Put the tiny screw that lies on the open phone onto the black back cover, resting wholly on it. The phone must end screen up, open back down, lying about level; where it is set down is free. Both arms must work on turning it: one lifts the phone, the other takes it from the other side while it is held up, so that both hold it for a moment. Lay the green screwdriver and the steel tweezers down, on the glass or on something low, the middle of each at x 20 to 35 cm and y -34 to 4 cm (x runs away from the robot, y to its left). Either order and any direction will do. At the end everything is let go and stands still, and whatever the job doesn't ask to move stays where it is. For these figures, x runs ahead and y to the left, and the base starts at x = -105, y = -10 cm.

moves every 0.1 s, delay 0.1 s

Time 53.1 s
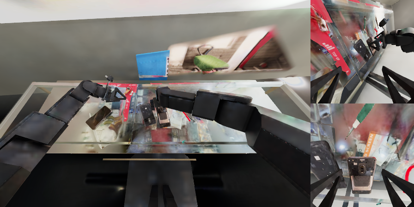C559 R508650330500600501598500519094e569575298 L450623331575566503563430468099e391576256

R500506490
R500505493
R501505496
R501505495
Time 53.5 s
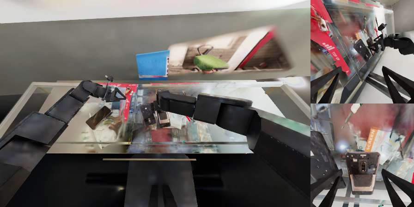C559 R508653326499600500598500518094e570578296 L450623331575566503563430468099e391576256

R502505495
R502505494
R501504496
R501504497
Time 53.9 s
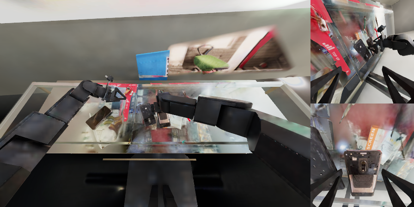C559 R508654324499600501598501518094e570579295 L450623331575566503563430468099e391576256

R501504497
R501504497499501499460
R501504497499501499460
R500503497499500500460
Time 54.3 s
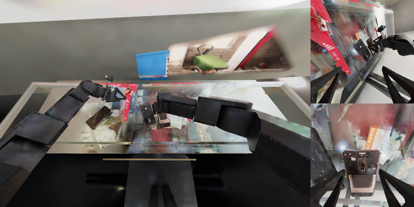C559 R509654324500600501598500517077e571579295 L450623331575566503563430468099e391576256

R499503497499500500460
R499503497499500500460
R500503497499500499460
R500502498
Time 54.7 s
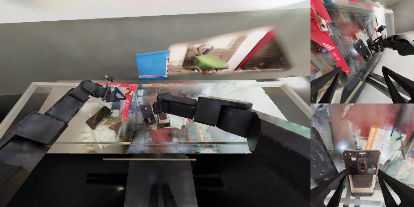C559 R509654324499600501598501517072e571579295 L450623331575566503563430468099e391576256

R501502498
R502503499
R502503499
R502503499
R502503499
R502503499
R502503499
R502492499500500501490
R502481500499500502490
R499476502499500510490
R496475511501501517490 Le495492503
R498475514501503520490 L505500499499500497500e496493504
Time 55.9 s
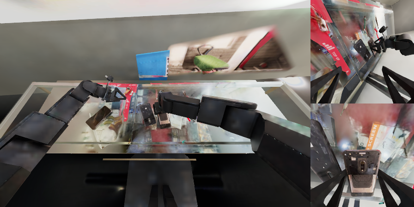C559 R509651323492600498598508518072e575579294 L450622331576565504563429468099e391576256

R498479511500503519490 L507501497498500497500
R497479510500502520490 L515500498496499493500
R496477512501502520490 L522501496495499490500
R499477513501503519490 L529504495494498489500
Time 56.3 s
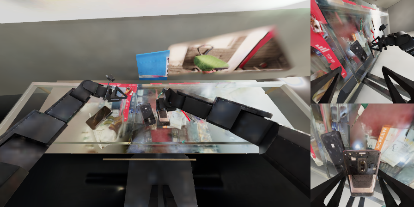C559 R508646325466594495593535515072e586582287 L454621331580560503558424469099e391576257

R499478513500503519490 L530505494493498488500e510510503
R499478513500503519490e514508483 L528507491493498487500e510510502
R501479514501503519490e511508483 L526511490492498489500
R503481513499504519490 L529509492492498488500
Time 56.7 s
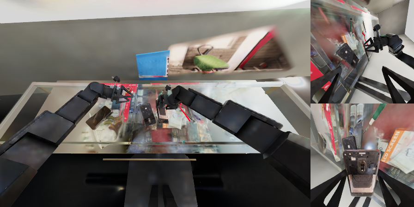C559 R506640326441581495580559513072e592585281 L464619331589546501545414475099e395579259

R506484514499504517490 L530511489491498488500
R505483517500504517490 L529510490491498488500
R504482516500504518490 L527509490492498488500
R504483515499504518490 L528509491492497488500
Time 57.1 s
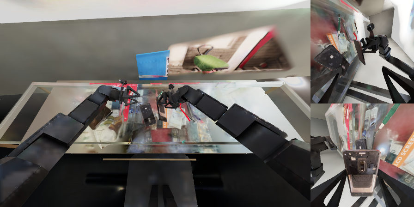C559 R505635328421562494561579509072e595588275 L475619329595530499530406483099e401585259

R504483514499504518490 L528510490491497488500
R502483514499504518490 L527509491491497488500
R501482514499503518490 L526507493492497488500
R497482514499503519490 L527507493492497488500
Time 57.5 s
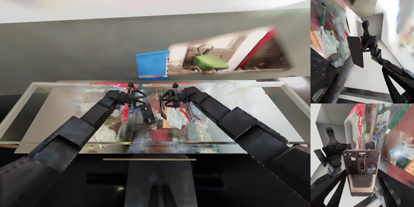C559 R508630331408540496539592504072e595590271 L487619327599514499514401492099e409591259

R495481514499503519490 L529508493492497488500
R496482513499503519490 L529508493494498492500
R498482513500503519490e481510499 L527508494495498495500
R498485512499503515490 L523507495497499498500e519512494
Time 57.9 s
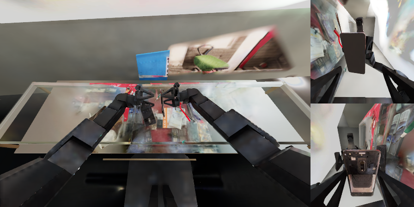C559 R507625333401514497514599502072e590593269 L498618327600501500501400497099e417596259

R496487511499503511490 L521509494497499499500e518511494
R497488509501501507490 L515506496497498498500
R498488509501501504490 L510508495497499499500
R497488508 L510508495497499500500
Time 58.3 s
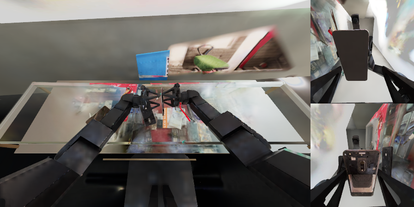C559 R507624334400502499502600499072e586596268 L504618327600499500499400498099e423598259

R497487508502500502490 L512508495497499500500
R497487508503500502490 L512505495
R497487508502501502490 L510506495
R496489506 L510506495
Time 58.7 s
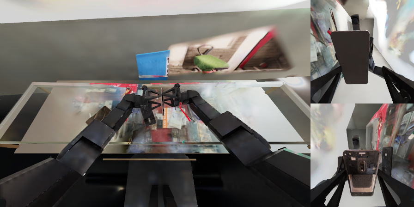C559 R507624335400502499502600498072e586596269 L507619327600499502499400499099e424599259

R497491505 L510506494
R497491504 L511506494
R497492503 L511506494e509505496
R497493502 L511506493e509505496
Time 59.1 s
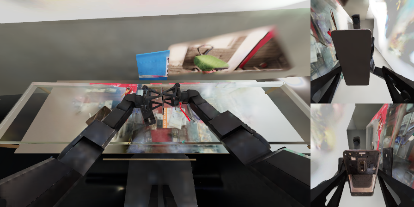C559 R507623335400502500502600498072e586596269 L508619328600500503500400498099e425599259

R497494501 L510504494498500498460
R496496500 L510505492497501499460
R497499499 L510504492498501499460
R498502499 L510502492499501498460
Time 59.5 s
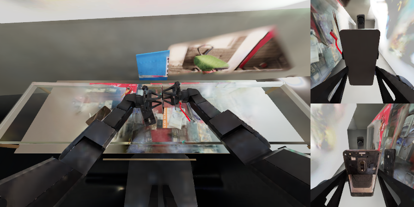C559 R507621336400501500501600500072e586595269 L508619328600501503501400499059e425599259

R497500499 L510506491497501499460
R496497499 L509510491496501500464
R496497499 L509509491497501500482
R496498499 L508510491497501500500
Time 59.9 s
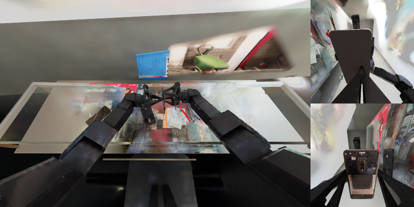C559 R508622336400501500501600499072e586595269 L508618328600499503499400497000e426599259

R497498499 L508509490497501500500
R497498499 L508509491497501500500
R497498499 L508509490497502500500
R497498499 L508509491497501500500
R497498499 L508508491497501500500
R497498499 L508508491497501500500
R497498499 L508508491497501500500
R497498499 L508508490497501500500
R497498499 L508508490497502500500
R497498499 L508508490497502500500
R497498499 L508508491
R497498499 L504508491
R497498499 L500508491
R497498499 L498508491
R497499499 L495509492
R498500499 L493509493
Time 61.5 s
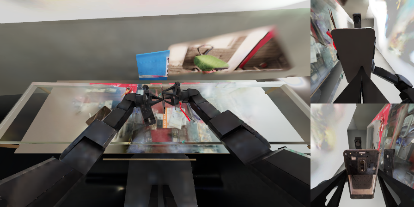C559 R507621336400501500501600499072e586595269 L508618328600499502499400498000e425599259

L491509493
L491509494
R502502500 L493509495498499500540
R504503500 L494507496498499500540
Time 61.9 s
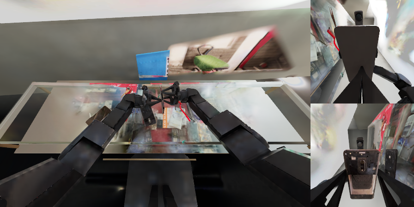C559 R506620336400500499500600500072e585596269 L506619327600499501499400499004e425599259

R504503501 L495506497498499500540
R504503500 L495505497498499500540
R504503500 L495506497498499500540
R504503500 L495506497498499500540
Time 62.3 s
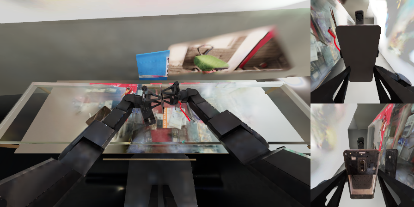C559 R506620336400500499500600500072e585596269 L506619327600499501499400499064e425599259

R502503500 L495505498499499501528
R502502500 L497502500499499500514
R502502500
R502502500
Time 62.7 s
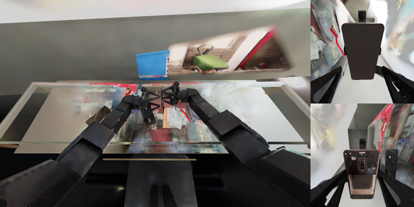C559 R506620336400500499500600500072e585596269 L505621326600499501499400500099e424599258

R502502500
R501502500
R501502500
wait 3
L504500499
L508500499
L510499500
L512498499
L511499499
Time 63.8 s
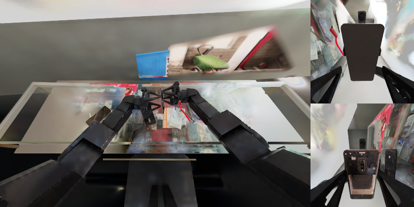C559 R506621336400500500500600500072e585596269 L506621326600499502499400501099e425600258

L511499499
L512499499
L511499499
L508498499
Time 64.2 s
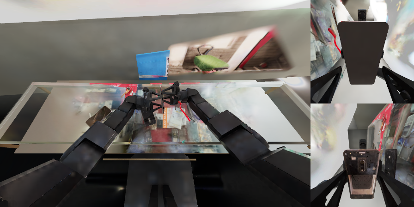C559 R506621336400500500500600500072e585596269 L509621326600499502499400501099e426600258

L505499500
L504499500501501501460
L504499500501501501460
L504498500501501500460
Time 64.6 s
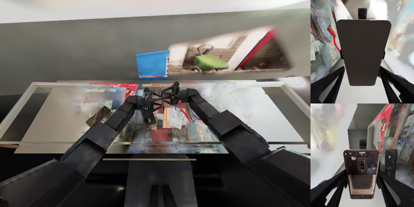C559 R506621336400500500500600500072e585596269 L510621326600499502499400501079e427600258

L503498501501501500460
L503498501501500500460
L503499501501500500460
L503499500
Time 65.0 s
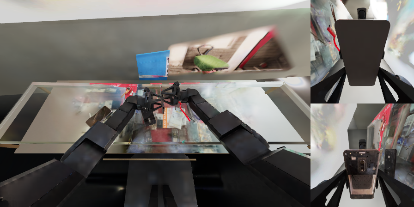C559 R506621336400500500500600500072e586596269 L510621326600499502499400501073e427600258

L502499500
L502499500
L502499500
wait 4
R500500500500499500525
R500500500500500500525
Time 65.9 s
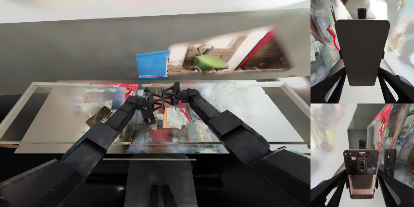C559 R507621336400501500501600500073e586596269 L510621326600499502499400501073e427600258

R500499501501500500522
R500499500501499500505 L495497504
L493498505
L495499503
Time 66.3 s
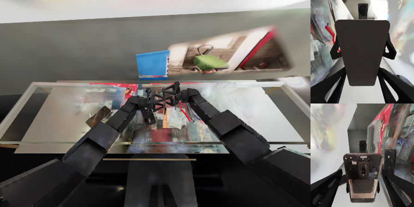C559 R507621336400500500500600500095e586595269 L512621325600500501500400501073e428600259

L496499503
R512501499 L496498503
R524501499 L496499503
R536502501501502498500 L497501502500500503490
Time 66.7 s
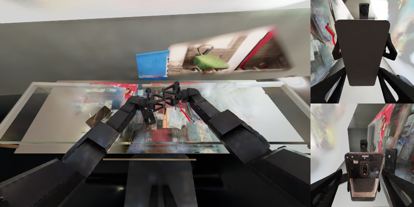C559 R507620336400500497500600501095e587595269 L512621325600500501500400501073e427600259

R546503502503503494500 L500502502500500506490
R543501500503503494500 L501504500501501508490
R538498497506502492500 L505501497502502509490
R535499495507502490500 L508503496502502512490
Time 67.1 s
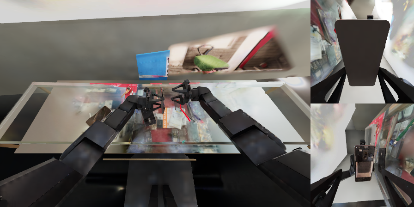C559 R523620338400507501507600505095e596592267 L510624327600509503509400503073e426599259

R533499496507502490500 L508501495503503511490
R534498496507502490500 L507501495503503511490
R535498496508502489500 L507504496502503514490
R531499495506501491500 L507502495502503511490
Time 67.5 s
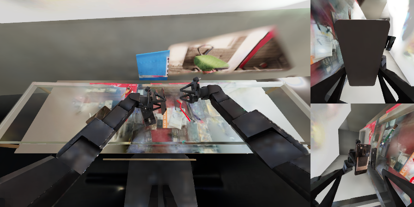C559 R535619338402520506521597514095e605588264 L511627327596527502527404503073e423597262

R528499496505501492500 L509501496503503512490
R524499496505501492500 L509505496503503516490
R515499495503501495500 L509505495503503517490
R508501495 L509504495503503518490
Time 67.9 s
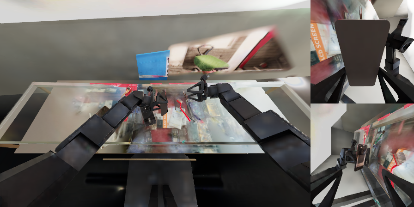C559 R545619338405530510531593521095e611584262 L512631326588548501548412502073e423595265

R501502494 L510504494502504517490
R500503495 L511504495502504517490e512496515
R500502496 L511505496503504517490e516497516
R500502496 L519503493502504515490
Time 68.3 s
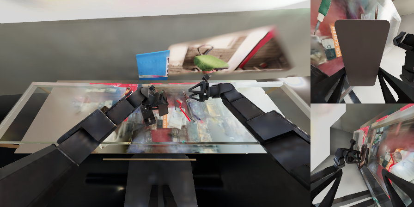C559 R546618338405531510532592521095e613584261 L511636327571571501571429501073e424592272

R500501497 L518504493502505516490
R501501498e504495502 L517503494502504516490
Re505494503 L514505495502504517490
R502500499 L515506493501505517490
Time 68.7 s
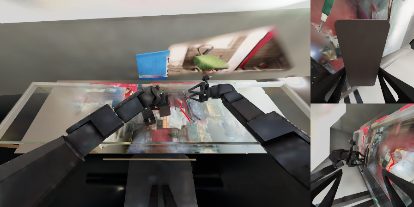C559 R546619337406531511533592521095e613583260 L513640326550586500586450499073e431589280

R500497502 L514509495501504518490
R499497502 L511511497501503518490
R499497502 L509512497501502519490
R499498502 L508513497501502519490
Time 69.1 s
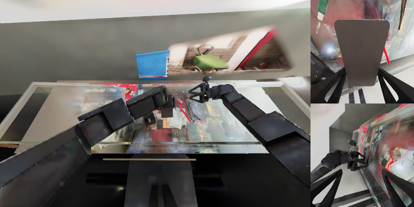C559 R547620336406531510533592521095e614583260 L516642325527596499596473496073e442585288

L509515493501503518490
L507518490501503519490
L503522482501502512490
L502523478501502504490
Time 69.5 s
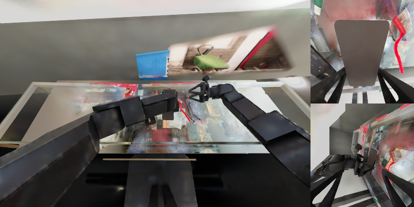C559 R546619337405531510532592521095e614582261 L518648323503600499600497494073e453581293

L498520478
L498519475497500501490
L500511484
L502505490
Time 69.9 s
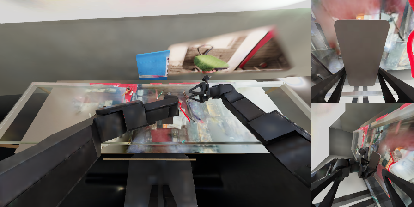C559 R546619337405531510532592521095e614582261 L518653319500600499600500494073e455584291

L502504491500501500520
L503504491500501500520
L503505490499502500518
L502505490
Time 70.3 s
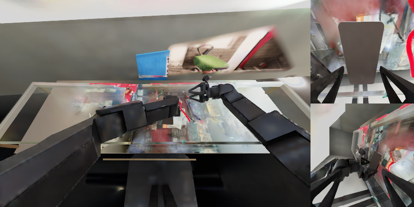C559 R546619337405531510533592521095e614582261 L518653319500600500600500494089e455584291

L502505490
L501505492
L501503495
L500489498
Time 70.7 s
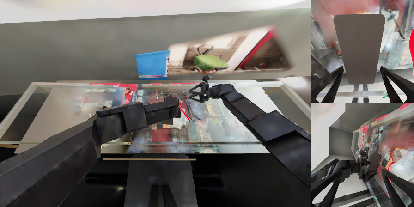C559 R546619337405531510533592521095e614582261 L518654317500600499600500493091e455584290

L500479500
L501477504
L498476513504500500500
L497478513503500500500
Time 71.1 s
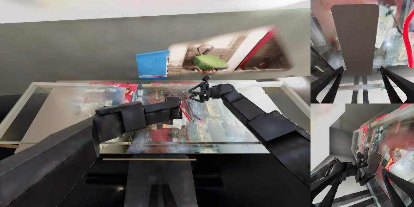C559 R546619337405531510533592521095e614582261 L519649314500600497600499493091e455583292

L498481510
L498483509
L498485509
L498486510
